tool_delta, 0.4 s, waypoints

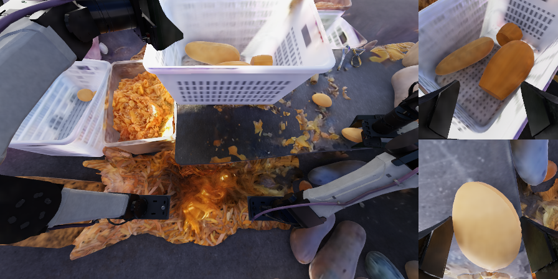R 636 557 202, 32 94 -10, -21 -3 -98, 87. L -103 236 393, 77 22 60, 62 -2 -79, 86. Camera 564, 0 95 32, 100 0 0

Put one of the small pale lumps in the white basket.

R503497504502501500482 L500500500500500500501
